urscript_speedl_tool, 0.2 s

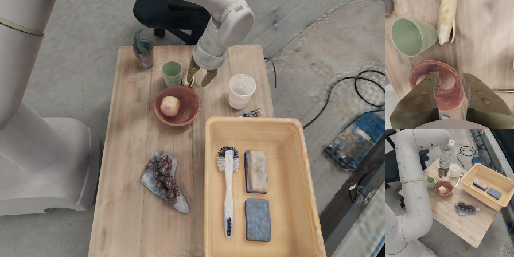R 15 676 525, -29 96 -2, 95 28 -12, 53. Camera 784, 1 89 46, 100 -1 0

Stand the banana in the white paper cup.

speedl(in_tool([0.142, -0.026, -0.003, -0.27, -0.06, 0.12]), a=5)
rq_move(138)
